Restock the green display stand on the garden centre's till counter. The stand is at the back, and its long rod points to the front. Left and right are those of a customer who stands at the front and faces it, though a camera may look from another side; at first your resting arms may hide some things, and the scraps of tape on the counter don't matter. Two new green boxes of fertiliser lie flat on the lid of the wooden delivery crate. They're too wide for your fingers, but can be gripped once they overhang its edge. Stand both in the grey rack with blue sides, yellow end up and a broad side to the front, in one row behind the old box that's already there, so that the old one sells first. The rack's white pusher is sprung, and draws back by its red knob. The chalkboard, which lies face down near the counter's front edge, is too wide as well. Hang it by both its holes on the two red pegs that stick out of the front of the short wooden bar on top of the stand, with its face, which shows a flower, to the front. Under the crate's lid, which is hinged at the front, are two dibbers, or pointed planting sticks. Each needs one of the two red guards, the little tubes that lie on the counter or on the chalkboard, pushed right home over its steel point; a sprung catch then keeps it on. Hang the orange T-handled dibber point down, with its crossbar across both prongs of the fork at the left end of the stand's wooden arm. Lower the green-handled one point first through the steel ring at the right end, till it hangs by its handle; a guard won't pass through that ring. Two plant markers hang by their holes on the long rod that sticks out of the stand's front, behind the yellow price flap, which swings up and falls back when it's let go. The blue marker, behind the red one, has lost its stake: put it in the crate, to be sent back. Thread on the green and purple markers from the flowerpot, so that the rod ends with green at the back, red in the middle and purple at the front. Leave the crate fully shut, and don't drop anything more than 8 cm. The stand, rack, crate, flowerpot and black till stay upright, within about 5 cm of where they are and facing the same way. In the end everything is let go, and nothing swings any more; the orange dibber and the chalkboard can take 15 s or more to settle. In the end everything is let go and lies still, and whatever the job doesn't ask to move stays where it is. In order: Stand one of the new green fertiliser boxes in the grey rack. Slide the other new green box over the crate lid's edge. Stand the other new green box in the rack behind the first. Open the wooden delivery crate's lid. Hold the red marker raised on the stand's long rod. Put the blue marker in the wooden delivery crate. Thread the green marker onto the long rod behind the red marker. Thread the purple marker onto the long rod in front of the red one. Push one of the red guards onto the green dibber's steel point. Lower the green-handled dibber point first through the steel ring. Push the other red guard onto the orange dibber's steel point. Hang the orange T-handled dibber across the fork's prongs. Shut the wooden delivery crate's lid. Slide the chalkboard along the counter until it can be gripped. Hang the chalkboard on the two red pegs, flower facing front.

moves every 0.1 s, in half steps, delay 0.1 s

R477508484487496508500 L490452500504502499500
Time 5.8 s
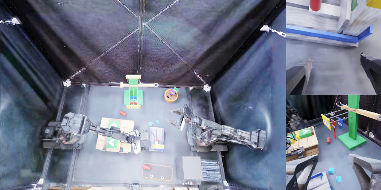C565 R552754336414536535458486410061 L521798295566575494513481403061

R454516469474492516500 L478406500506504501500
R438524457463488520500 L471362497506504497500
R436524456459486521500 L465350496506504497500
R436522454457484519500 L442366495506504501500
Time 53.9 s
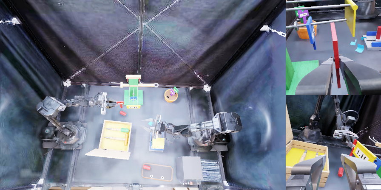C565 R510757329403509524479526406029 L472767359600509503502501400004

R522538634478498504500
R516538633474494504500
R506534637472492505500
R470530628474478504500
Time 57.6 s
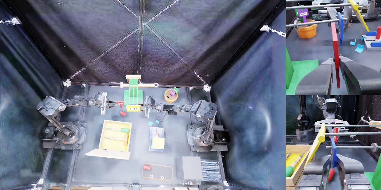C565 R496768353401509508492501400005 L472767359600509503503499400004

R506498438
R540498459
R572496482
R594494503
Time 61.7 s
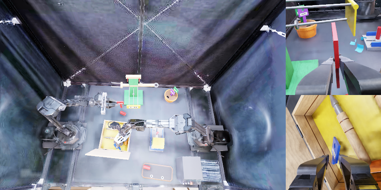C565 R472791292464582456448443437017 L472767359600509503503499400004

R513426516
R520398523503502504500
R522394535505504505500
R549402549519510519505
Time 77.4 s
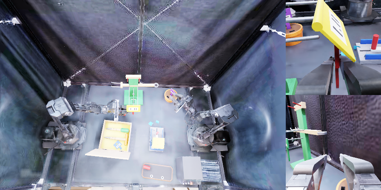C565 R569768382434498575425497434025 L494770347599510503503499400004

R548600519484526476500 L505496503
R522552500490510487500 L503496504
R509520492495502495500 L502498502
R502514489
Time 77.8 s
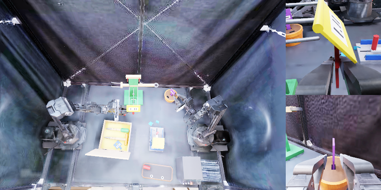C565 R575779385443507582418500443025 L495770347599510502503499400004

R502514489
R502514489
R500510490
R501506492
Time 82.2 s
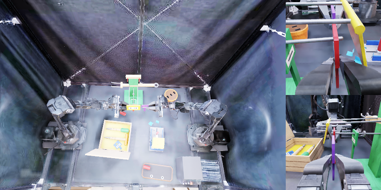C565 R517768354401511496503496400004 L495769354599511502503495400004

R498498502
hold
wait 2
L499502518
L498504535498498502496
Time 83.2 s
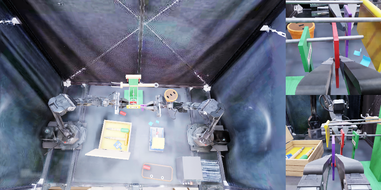C565 R511768354400508497503493400004 L494770362599512503504494400004

R474502464 L501506508500500502514
R484500454 L501502504500500502505
R477502459 L500502502500500502508
R469500469
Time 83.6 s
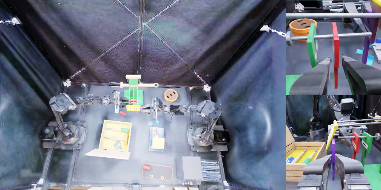C565 R506769347400508497503492400004 L494771363599513503504494400011

R457496485 L480496501
R451500498 L462494500
R461500508 L437486496504500497500
R472500517 L421484491
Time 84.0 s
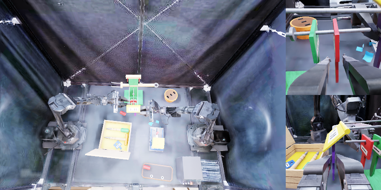C565 R499769345400508497503493400004 L489770363599513503504494400014

R486500512 L423480478509502494515
R495500507 L434478468513502494515
L461484472509504494509
L483492483506502497500
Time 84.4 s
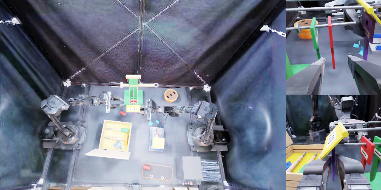C565 R497769347400508497503493400004 L478767360600509503503498400029

L494500489
L496502490
L497500492
L497500492
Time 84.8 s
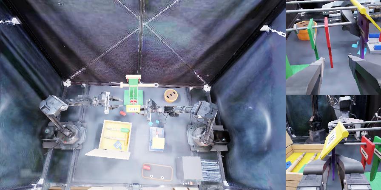C565 R497769347400508497503493400004 L478767360600509503503499400029

L499498494
L499500496
R501498504
R501498504
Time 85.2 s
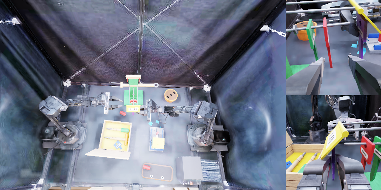C565 R497769347400508497503493400004 L477767359600509503503500400029

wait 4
R501500504
R499500508502502500496
R500500510
R500502512504502499496
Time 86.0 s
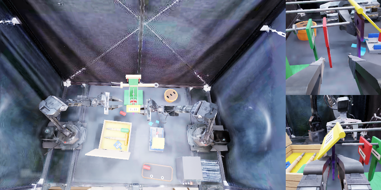C565 R497768348400508497502493400004 L477767359600509503503500400029

R501504516
R499504520
R499506518
R499506518
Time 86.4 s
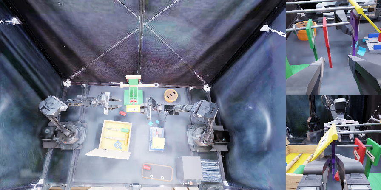C565 R497768351400508498502495400004 L477767359600509503503500400029

R499508518
R499506518
R500506512
R499504506
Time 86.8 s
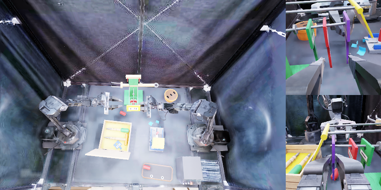C565 R497768354400508498501495400004 L477767359600509503503500400029

R500506500
R500506498
R500504498
R500506498
hold
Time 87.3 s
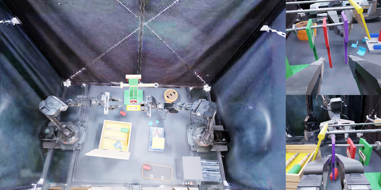C565 R497768354400508498501495400004 L477767359600509503503500400029

hold
hold
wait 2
R499502504498506500496 L484502499480478511500
R498504511498512502496 L467502499459456523500
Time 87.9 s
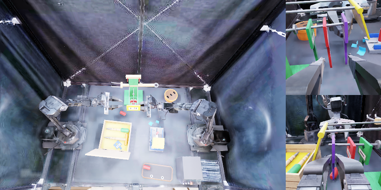C565 R497769355400508500500495400004 L476767360599511507507497400029

R499508508498508500496 L458508493443444524500
R501510504 L456514493436442521500
R502510498500500498514 L463528494432442517505
R502506498500500498505 L471538495432444515505
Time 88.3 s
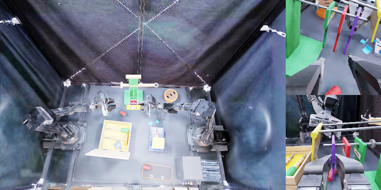C565 R497769357400507503496494400006 L470768359591529530538469413030

R501504496500500498508 L483544493430446516500
R501504496 L489546494427448514500
R530502495 L497542496429446514500
R556500495 L504536499433446513500
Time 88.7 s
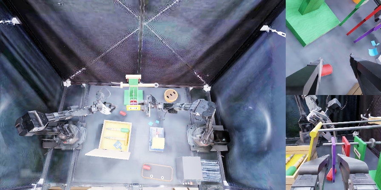C565 R497770356400508503496493400014 L466776358572556541569441459033

R572492484506506489500 L508534497431446513500
R577486475513512478500 L510538496431444513500
R553486451517512465507 L512536496432442515505
R529492432517512457507 L513536496434444517505
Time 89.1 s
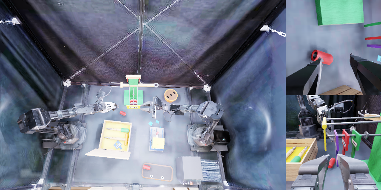C565 R509769353403520510490500401017 L466782358553577535579440513035

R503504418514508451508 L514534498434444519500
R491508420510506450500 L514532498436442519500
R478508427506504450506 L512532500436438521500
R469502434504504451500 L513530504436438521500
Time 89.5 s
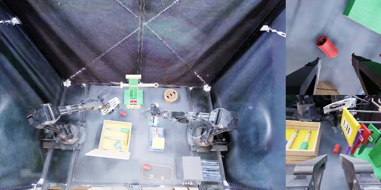C565 R509771341412545516488510401025 L468787356536591519573460556038

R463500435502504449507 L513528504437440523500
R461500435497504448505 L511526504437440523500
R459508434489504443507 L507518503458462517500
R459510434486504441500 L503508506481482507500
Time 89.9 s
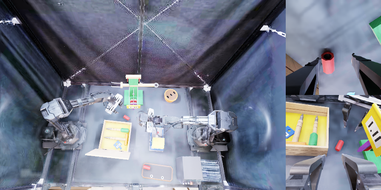C565 R502772328434573518490515402034 L470792356521597491547498588038

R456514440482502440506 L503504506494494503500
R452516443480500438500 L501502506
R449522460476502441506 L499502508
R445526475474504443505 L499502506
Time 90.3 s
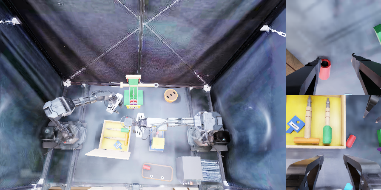C565 R495777319467594508492506400041 L471792356520597490545500589038

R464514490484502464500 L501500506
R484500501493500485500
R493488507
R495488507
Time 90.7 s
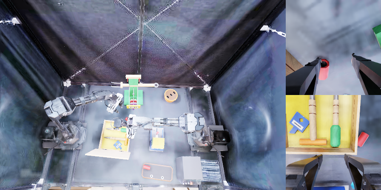C565 R491780316483599502493500400043 L471792356520597490545500590038

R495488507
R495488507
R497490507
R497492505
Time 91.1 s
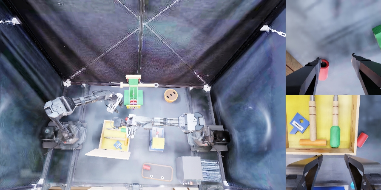C565 R490779317483599502492500400043 L471792357520597490544500590038

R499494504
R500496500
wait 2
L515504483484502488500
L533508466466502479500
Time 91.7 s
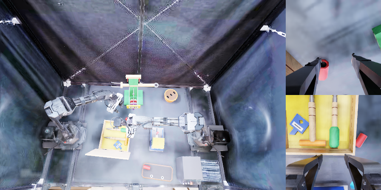C565 R490779317483598502492500400043 L471792356521597488545501589038

L542508457455500471500
L547506454450498470500
L548508458459498474500
L544514460468498479500
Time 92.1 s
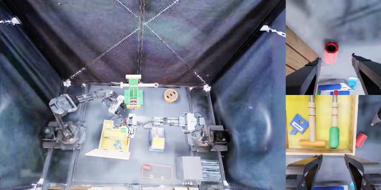C565 R490779317482598502492500400043 L478794348536585462547518586038

L541520465482498487500
L535526468491498493500
L533528466
L531528465
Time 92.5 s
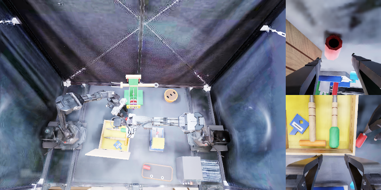C565 R490779317483598502492500400043 L484799344541580457546522586038

L525528469
L520528472
L513518482
L508508487
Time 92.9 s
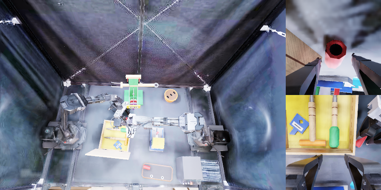C565 R490779317482598502492500400043 L488804341541580457546522586038

L502502489500502500495
L503500491500502500495
L503500491500502500481
L502498489500502498483
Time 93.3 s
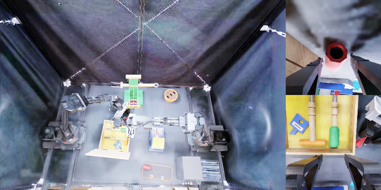C565 R490779317482598502492500400043 L488804341541581457546522586027

L503498493500502498479
L501500494500502500481
R474508504 L499500496500500500476
R450518506 L500500498500500500476
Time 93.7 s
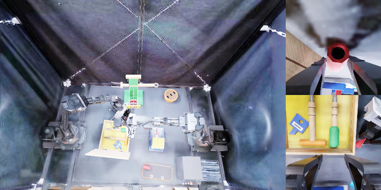C565 R489778317482598502492500400043 L489804340541580457547522585025

R441536510 L487494506498500500476
R442544507 L474486512
R459554507 L463482522504500497490
R475562506 L459480535509498494490
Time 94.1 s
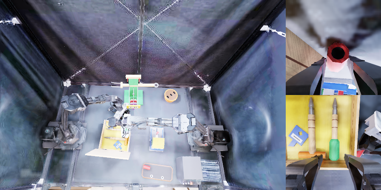C565 R480783318482598502492500400043 L486803340540580456548523585025

R485564505 L460486541517496491490
R489562506 L459492545520496489490
R495560505 L459494547522496488490
R499560504 L459496547524496486490
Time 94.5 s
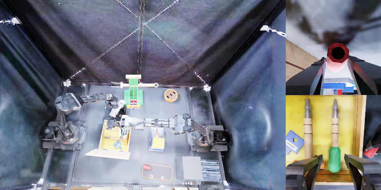C565 R478791318481598502492500400043 L479803347545582464549511586025

R501546504499500496495 L468500538518496489490
R503532504499500496495 L476502528513496494490
R503524504500500498495 L486504516506496497490
R503522504 L493504509
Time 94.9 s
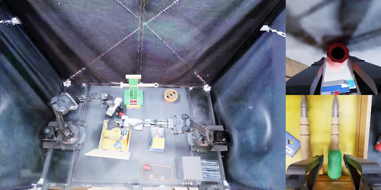C565 R477794318481598502492500400038 L475804351549582472549501587025

R503520504499500496482 L495502507
R503520504499500496483 L495502505
R503514504500500498477 L495500507502498500514
R501514506500500498479 L495500505502500500510
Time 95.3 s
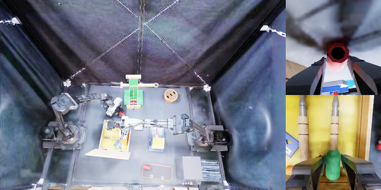C565 R478795318481598502493500400028 L475804351550582472548500588026

R501514506500500498472 L493502507511500518508
R501512506500502498472 L491504508521498539500
R501496504500502498472 L501498506530502548500
R503480504 L507492505534508549500
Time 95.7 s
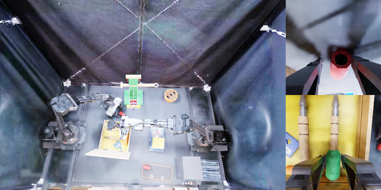C565 R477795318481598502493500400028 L473806352536590478545504589034

R503448504 L505492507525510530483
R499418504 L504492510516508514483
R499386496497506507490 L502494512507502503478
R505370491491512510490 L504496510504502501483
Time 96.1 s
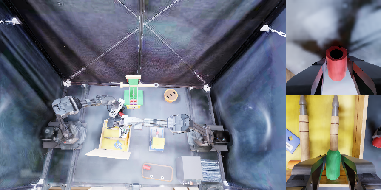C565 R479789319486599501492500400028 L473805351519597488548501588023

R531346481475534518490 L503496508504500499477
R559336478459554523490 L505496507502500500477
R587344498451568522490 L494474511502500500477
R604366515446574519490 L482448515
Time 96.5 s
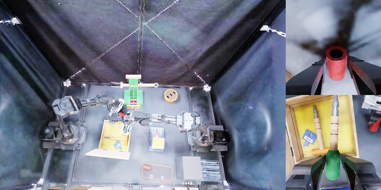C565 R488766316475596487466479409028 L473805352518598489549501587023

R610386530446578517490 L468422515508504499490
R611398534448578515490 L458410513514510500490
R609406533448578517490 L451398486531530501490
R608410531448576519490 L443392463545546505490
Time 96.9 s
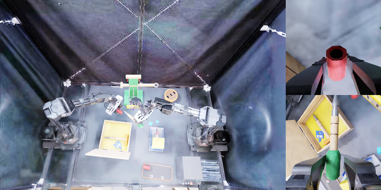C565 R505750322460588475434453441028 L468792354518598494553495585023

R605416533449576523490 L476404425552568508490
R603418534451578524490 L506422402552580510490
R596424541452578528490 L546446397551582514490
R589430546454576530490 L569460403553580516490
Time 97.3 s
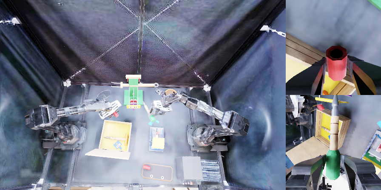C565 R524734330436573476426433495028 L466775342518597517582476553023

R570438566453576532490 L604470432557570515490
R554448584452576530490 L629480457557560515490
R529462605446572527490 L643490485559544513490
R512472620439566526490 L649496504560534510490
